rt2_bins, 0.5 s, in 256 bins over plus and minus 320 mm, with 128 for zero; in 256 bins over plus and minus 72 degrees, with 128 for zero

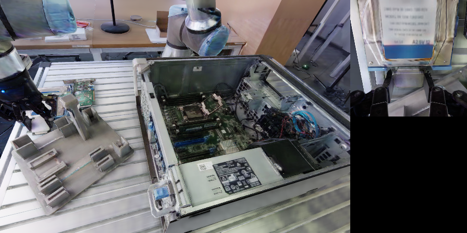R 496 298 21, 1 -2 -100, -100 1 -1, 44. Camera 269 689 418, -28 -64 -72, -95 29 12

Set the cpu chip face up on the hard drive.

0 128 128 135 128 128 128 242
